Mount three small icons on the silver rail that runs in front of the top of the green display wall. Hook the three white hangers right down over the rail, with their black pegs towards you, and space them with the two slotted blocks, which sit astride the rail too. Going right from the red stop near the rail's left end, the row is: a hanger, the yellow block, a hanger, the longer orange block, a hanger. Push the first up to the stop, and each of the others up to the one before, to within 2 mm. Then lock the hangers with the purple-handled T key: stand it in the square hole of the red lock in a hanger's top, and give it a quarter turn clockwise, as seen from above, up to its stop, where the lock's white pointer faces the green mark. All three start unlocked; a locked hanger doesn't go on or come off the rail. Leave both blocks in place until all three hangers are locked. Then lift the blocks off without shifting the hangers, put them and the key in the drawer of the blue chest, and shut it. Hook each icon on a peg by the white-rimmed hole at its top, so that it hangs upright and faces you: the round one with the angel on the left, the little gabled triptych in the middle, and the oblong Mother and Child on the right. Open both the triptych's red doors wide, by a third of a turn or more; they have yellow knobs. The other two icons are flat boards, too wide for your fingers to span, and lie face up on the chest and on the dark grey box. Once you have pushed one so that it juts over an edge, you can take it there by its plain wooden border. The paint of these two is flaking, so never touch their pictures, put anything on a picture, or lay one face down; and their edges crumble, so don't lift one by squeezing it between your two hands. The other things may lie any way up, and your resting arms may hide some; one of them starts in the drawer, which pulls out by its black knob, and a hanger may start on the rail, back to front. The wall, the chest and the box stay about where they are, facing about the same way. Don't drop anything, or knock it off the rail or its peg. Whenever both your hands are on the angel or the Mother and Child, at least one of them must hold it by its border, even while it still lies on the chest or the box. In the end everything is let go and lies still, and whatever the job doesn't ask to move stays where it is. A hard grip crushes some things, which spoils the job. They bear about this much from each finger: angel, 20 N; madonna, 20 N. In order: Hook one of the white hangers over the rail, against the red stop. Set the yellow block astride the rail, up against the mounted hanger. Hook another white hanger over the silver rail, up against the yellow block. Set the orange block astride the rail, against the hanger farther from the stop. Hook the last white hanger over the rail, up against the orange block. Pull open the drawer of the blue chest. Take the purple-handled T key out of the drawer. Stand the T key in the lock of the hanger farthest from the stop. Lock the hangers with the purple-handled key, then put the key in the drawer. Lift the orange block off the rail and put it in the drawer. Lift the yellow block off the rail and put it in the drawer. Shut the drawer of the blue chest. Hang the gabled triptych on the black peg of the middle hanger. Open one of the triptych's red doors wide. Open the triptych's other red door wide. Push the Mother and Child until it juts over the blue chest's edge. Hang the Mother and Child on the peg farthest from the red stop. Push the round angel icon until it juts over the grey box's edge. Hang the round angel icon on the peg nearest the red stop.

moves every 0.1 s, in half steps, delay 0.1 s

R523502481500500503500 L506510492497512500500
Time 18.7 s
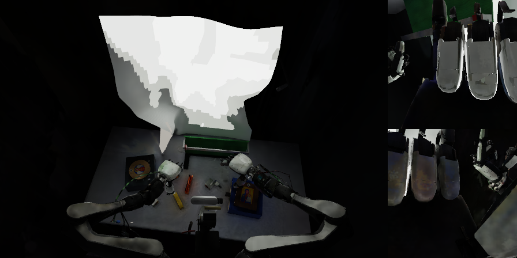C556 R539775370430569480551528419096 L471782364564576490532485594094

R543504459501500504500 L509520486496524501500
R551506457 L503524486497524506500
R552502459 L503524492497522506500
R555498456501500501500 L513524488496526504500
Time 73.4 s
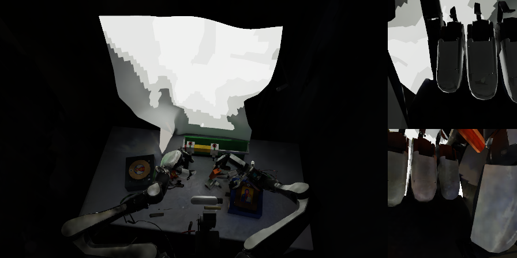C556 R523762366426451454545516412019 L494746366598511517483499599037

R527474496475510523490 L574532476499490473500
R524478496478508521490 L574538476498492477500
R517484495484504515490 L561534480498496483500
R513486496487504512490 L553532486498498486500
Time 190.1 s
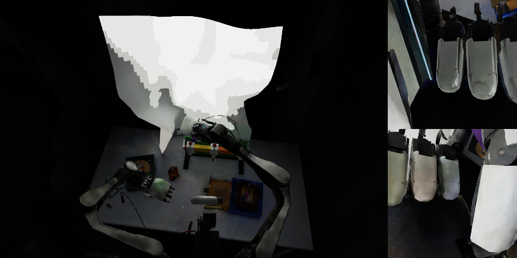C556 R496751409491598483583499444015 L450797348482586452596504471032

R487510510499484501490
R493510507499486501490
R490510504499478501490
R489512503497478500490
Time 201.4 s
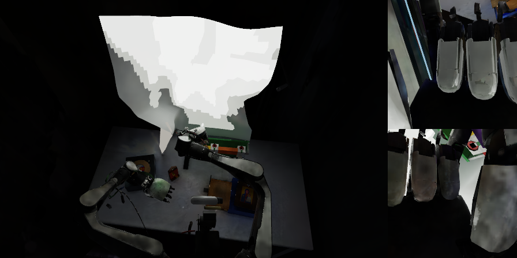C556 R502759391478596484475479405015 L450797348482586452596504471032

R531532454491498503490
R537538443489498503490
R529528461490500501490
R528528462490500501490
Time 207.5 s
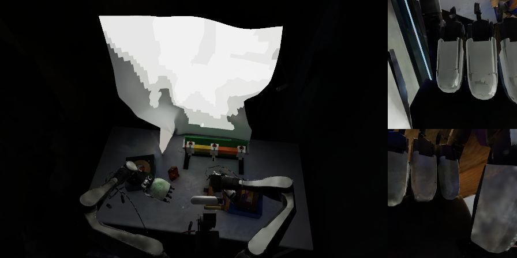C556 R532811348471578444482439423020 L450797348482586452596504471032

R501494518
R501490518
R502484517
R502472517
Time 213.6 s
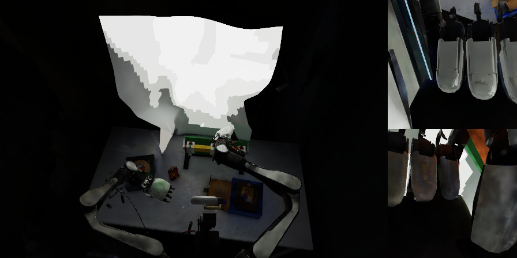C556 R539766401486599500489499401018 L450797348482586452596504471032

R500474503
R500474503
R501474501
R499464499
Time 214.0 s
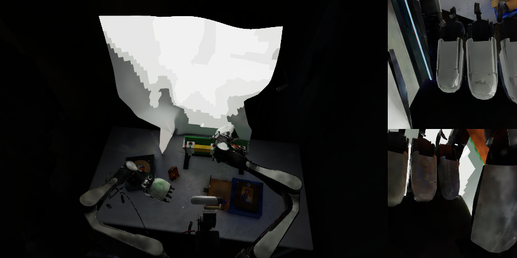C556 R539762401486599500489499401018 L450797348482586452596504471032

R499452499
R494474473
R486506447501502501490
R482536432
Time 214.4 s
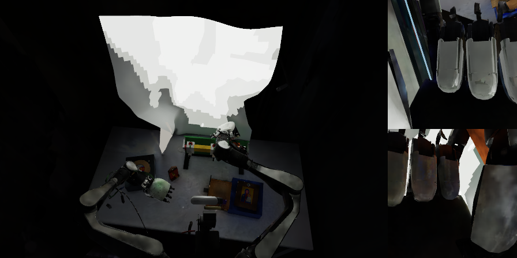C556 R539755400486599502488501401018 L450797348482586452596504471032

R485546435499500499490
R491542447
R493546449
R493550449500500497490
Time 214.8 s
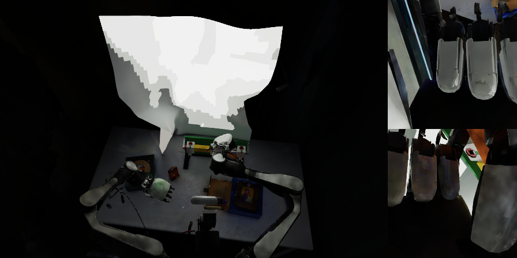C556 R535764387485599501486499401018 L450797348482586452596504471032

R491550450
R491554453
R488558456
R490556457
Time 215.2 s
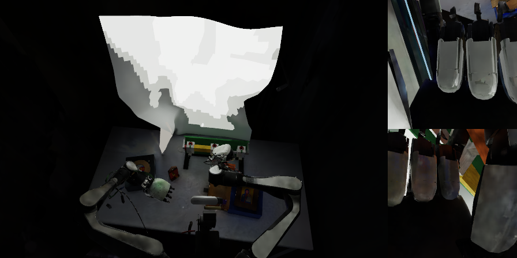C556 R534774379485599502485500401018 L450797348482586452596504471032

R491556462497500497490
R494552470
R492544477
R495536480
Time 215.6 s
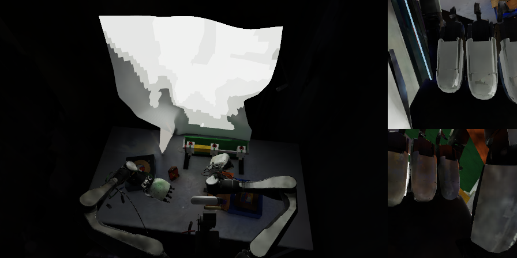C556 R533785372486599502484499401018 L450797348482586452596504471032

R496530487
R497526491
R496522496
R497518497
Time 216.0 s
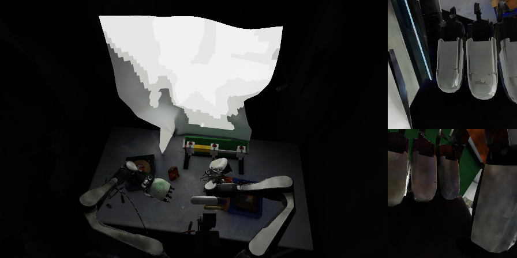C556 R532790370486599501485499401018 L450797348482586452596504471032

R499514499
R500514500
R500514500
R499514499
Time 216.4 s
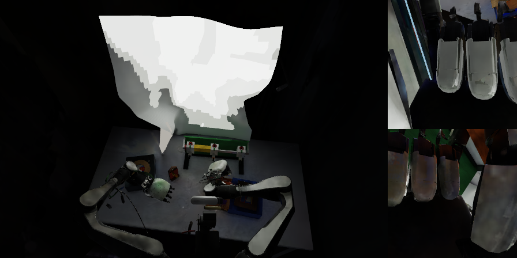C556 R531793369486599501485499401018 L450797348482586452596504471032

R500508500
hold
hold
hold
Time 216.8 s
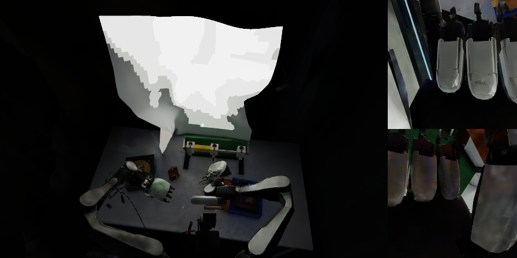C556 R531795368487599501486499401018 L450797348482586452596504471032

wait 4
R500516500
R499534501500502500490
R500546497
R500546497
R500542500
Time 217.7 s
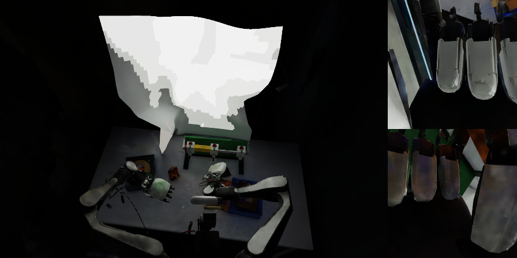C556 R531801369486599502484499401018 L450797348482586452596504471033

R501538499
R500530497
R500524497
R500520500
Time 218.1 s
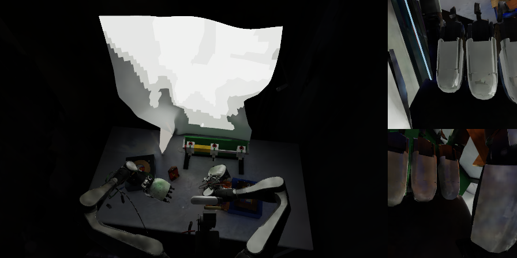C556 R532807369486599501485499401018 L450797348482586452596504471033

R500518500
R499516499
R499516499
R499512499
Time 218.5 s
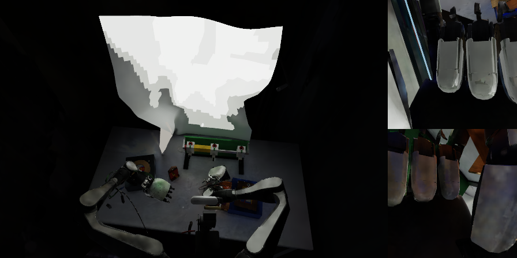C556 R532810369486599501484499401018 L450797348482586452596504471033

R500510500
R500508500
R500506500500500500515
R499504499500500500515
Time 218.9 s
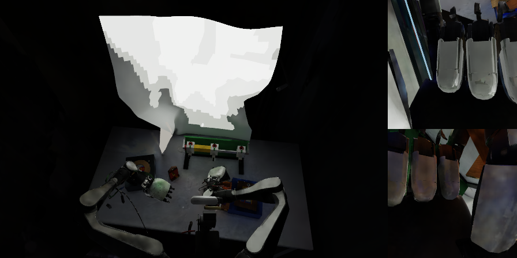C556 R532812369487599501485499401018 L450797348482586452596504471033

R499500499500500500512
R499500499500500500507
R499502499500500500506
R500502497500500500505
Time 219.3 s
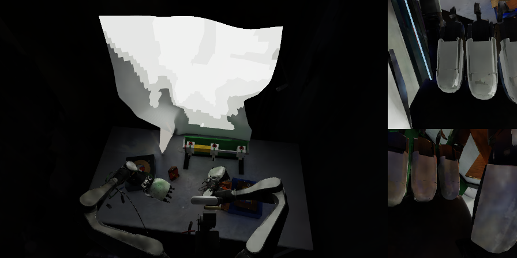C556 R531812369487599502485500401023 L450797348482586452596504471033

R500500497500500500505
R501500499500500500505
R500500500500500500505
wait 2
R499478499
R500454500
R497436500
R497430497
R492418494500498503508
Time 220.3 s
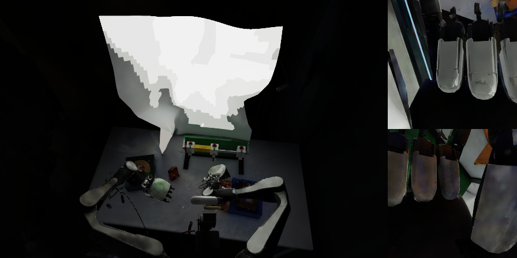C556 R532804369487599502484500401024 L450797348482586452596504471033

R485406495500498503508
R477392516503498503507
R474390530504498502506
R471394547506498503505
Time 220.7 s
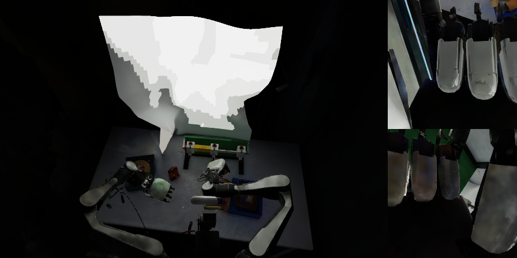C556 R529787369488599499486498401027 L450797348482586452596504471033

R469400557504500504505
R464410570503500503505
R461414578504500504505
R454426585
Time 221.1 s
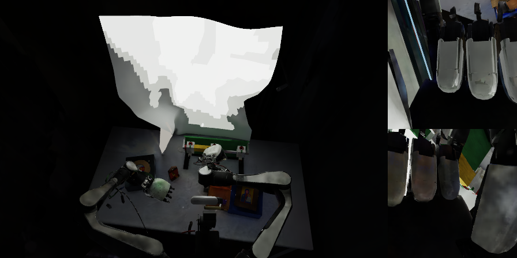C556 R524770377488599500488499401027 L450797348482586452596504471033

R453434589
R450456581501500501500
R455476565
R462488550
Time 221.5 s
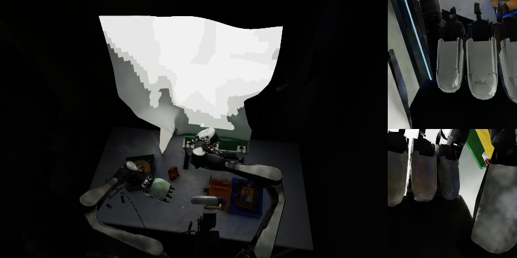C556 R515757394486599502488500401028 L450797348482586452596504471033

R472492538
R478502529
R481508521501498501500
R481510515
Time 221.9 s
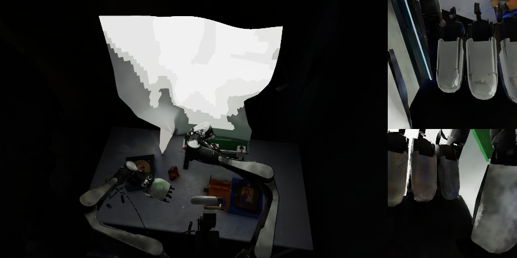C556 R510757401486599502488500401028 L450797348482586452596504471033

R486512511
R487510510
R488508508
R488508508
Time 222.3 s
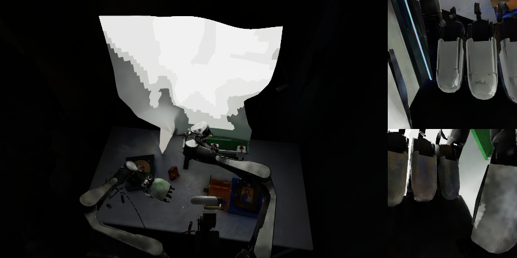C556 R508759403486599501489500401028 L450797348482586452596504471033

R488510508
R493506507
R496502504
hold
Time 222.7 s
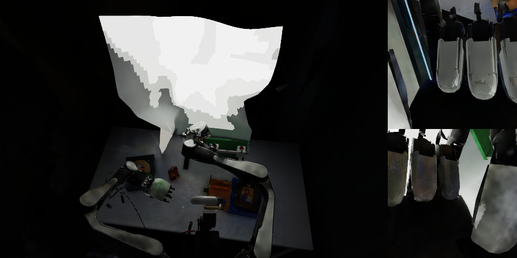C556 R506760404486599501489500401028 L450797348482586452596504471033

hold
hold
R499512501
R500526500
R500534497
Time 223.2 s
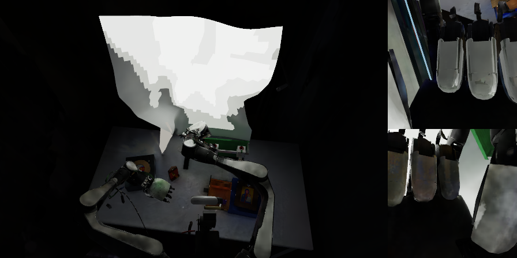C556 R506761405486599502489501401028 L450797348482586452596504471033

R500532497
R500524500
R500512500
R500510500
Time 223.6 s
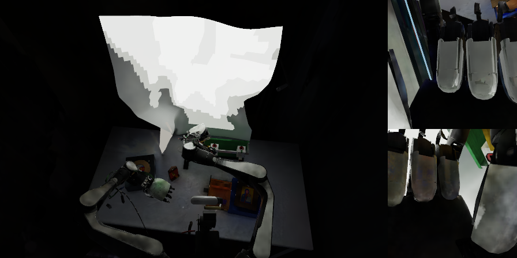C556 R506767404486599501489500401028 L450797348482586452596504471033

R500512500
R500518500
R500518500
R500514500
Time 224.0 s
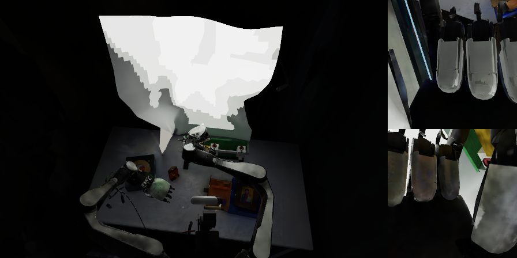C556 R506769404486599502489500401028 L450797348482586452596504471033

R500506500499502499470
R500502500500502500470
R500500500500500500483
R500500500500500500485
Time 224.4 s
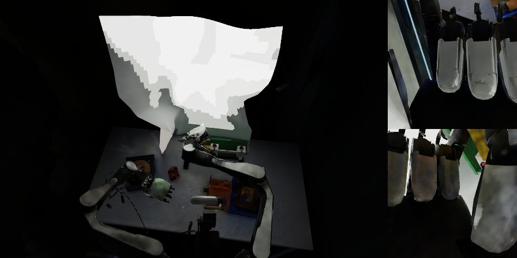C556 R506770404486599501489500401018 L450797348482586452596504471033

R500500500500500500485
R500500500500500500485
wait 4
R500492500
R500482500
R500478500
R499474501
R499474501
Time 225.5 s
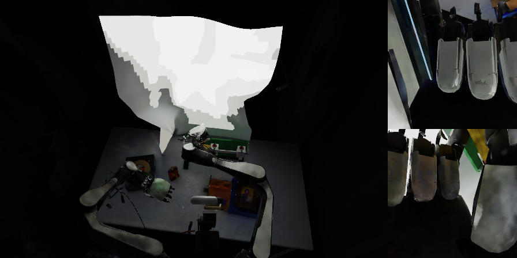C556 R506768404486599501489499401018 L450797348482586452596504471033

R499474501
R499474501
R500474500
R500474500
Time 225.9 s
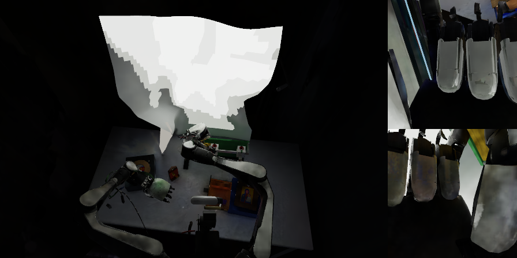C556 R506764404486599501489499401018 L450797348482586452596504471033

R500474503
R501464499
R503452494
R513470471
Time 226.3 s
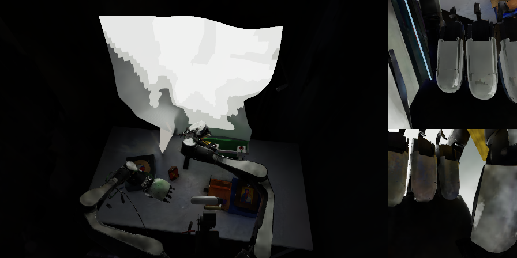C556 R506758404486599500488499401018 L450797348482586452596504471033

R524498447501498501490
R522512454
R525524454
R527530450
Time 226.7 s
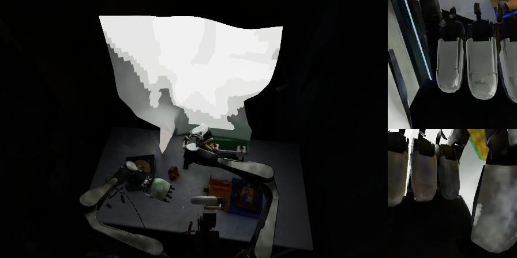C556 R509757396485599501489499401018 L450797348482586452596504471033

R530534444
R530542441499496499490
R528544443
R528542446
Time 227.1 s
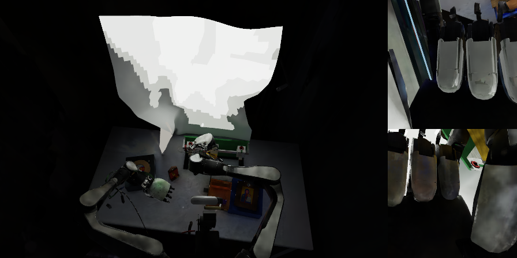C556 R514764387485599501489500401018 L450797348482586452596504471033

R528544446
R528546446
R527546447
R527550447497496497490
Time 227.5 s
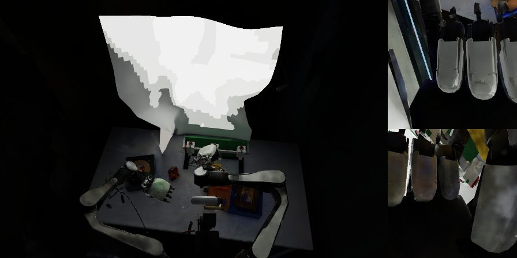C556 R518773377485599502490500401018 L450797348482586452596504471033

R525550448
R525548448
R525550451
R521546458
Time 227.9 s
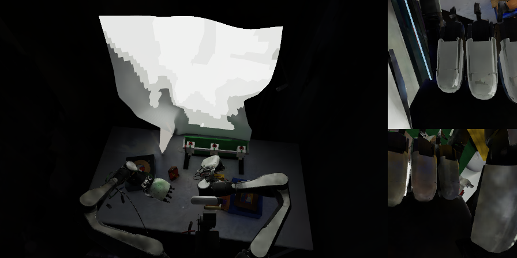C556 R523782368485599501491500400018 L450797348482586452596504471033

R518542464
R515532472
R512526478501498499490
R509520483
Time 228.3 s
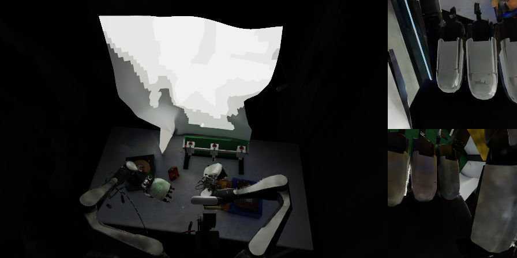C556 R525790362486599501492500400018 L450797348482586452596504471033

R507518485
R506514489
R504514490
R503514489
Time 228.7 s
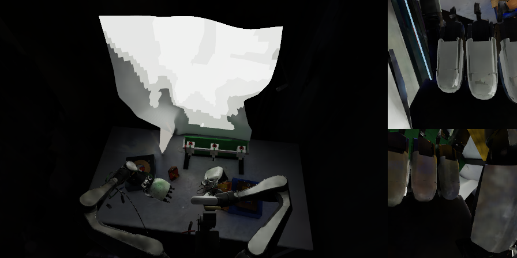C556 R527793360486599501492500400018 L450797348482586452596504471033

R503514489
R503512492
R500506494
hold
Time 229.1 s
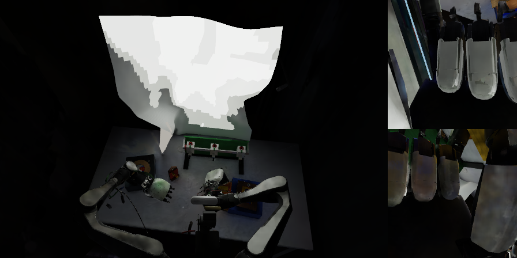C556 R528795358486599501492500400018 L450797348482586452596504471033

hold
hold
R497516497500496500490
R497532494
R499544493
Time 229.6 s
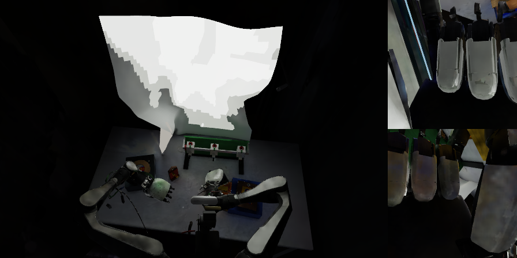C556 R528796358486599503493502400018 L450797348482586452596504471033

R502544496
R501542501
R501538501
R501530501
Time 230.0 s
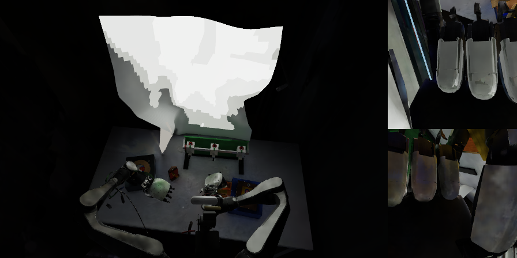C556 R527805357486599501494500400018 L450797348482586452596504471033

R501522501
R501518501
R501518501
R501518501
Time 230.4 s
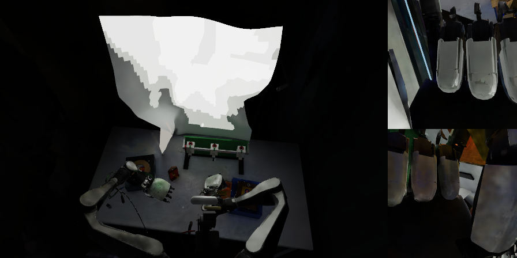C556 R527809357486599501494500400018 L450797348482586452596504471033

R501518501
R501512501
R501508501
R500508503
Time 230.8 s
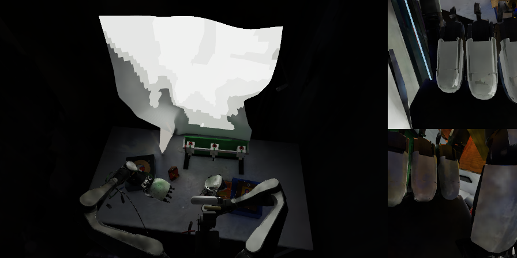C556 R527811357486599501494500400018 L450797348482586452596504471033

R501506501500500500514
R500504500500500500512
R501502501500500500509
R501502501500500500505
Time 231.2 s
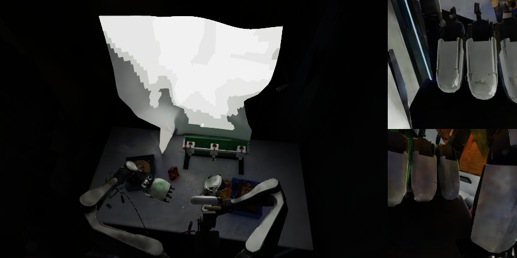C556 R527812357486599501494500400020 L450797348482586452596504471033

R501502501500500500505
R501500501500500500505
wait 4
R500482500 L513496505496486498500
R500464500 L527494511492472494500
R501452504 L536494515492464491500
R499448501 L536496512490464493500
